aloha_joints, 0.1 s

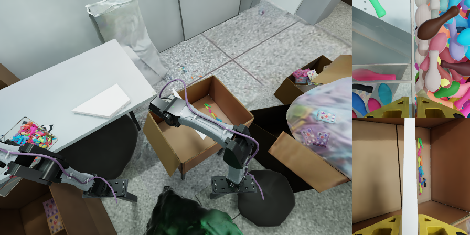R joints 53 104 96 -76 36 18, 292 -81 207, 53 -28 -80, 40 -75 52, 9. L joints 72 97 91 -69 3 14, 122 652 195, 13 23 -97, 85 -53 -1, 2. Camera -127 -48 988, 46 0 -89, -3 -100 -2
[1.253, 1.694, 1.592, -1.209, 0.056, 0.236, 0.02, 0.931, 1.814, 1.683, -1.321, 0.632, 0.308, 0.10]

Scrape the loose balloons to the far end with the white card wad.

[1.253, 1.694, 1.592, -1.209, 0.056, 0.236, 0.00, 1.060, 1.937, 1.783, -1.214, 0.811, 0.172, 0.00]
